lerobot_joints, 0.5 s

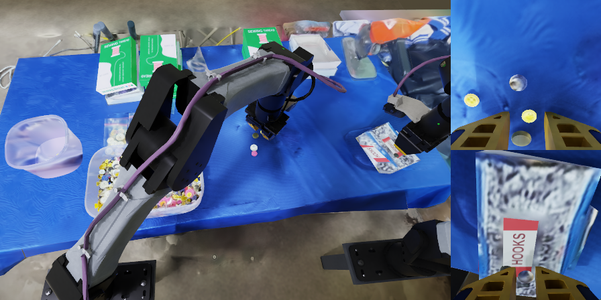R joints -18 89 57 -59 0 -45, 240 -387 68, -1 0 -100, 46 -89 -1, 10. L joints -48 144 125 -66 0 -1, 337 -66 13, 5 -6 -100, -74 -68 0, 23. Camera 16 84 552, 44 -7 -89, -8 -100 4
{"right_j1.pos": -17.8, "right_j2.pos": 89.4, "right_j3.pos": 57.1, "right_j4.pos": -58.5, "right_j5.pos": 0.0, "right_j6.pos": -45.1, "right_grip.pos": 11, "left_j1.pos": -48.1, "left_j2.pos": 144.3, "left_j3.pos": 124.6, "left_j4.pos": -65.7, "left_j5.pos": 0.0, "left_j6.pos": -0.7, "left_grip.pos": 24}

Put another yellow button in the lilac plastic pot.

{"right_j1.pos": -17.8, "right_j2.pos": 89.4, "right_j3.pos": 57.2, "right_j4.pos": -58.5, "right_j5.pos": 0.0, "right_j6.pos": -45.1, "right_grip.pos": 27, "left_j1.pos": -48.1, "left_j2.pos": 143.7, "left_j3.pos": 123.6, "left_j4.pos": -64.6, "left_j5.pos": 0.0, "left_j6.pos": -0.7, "left_grip.pos": 2}
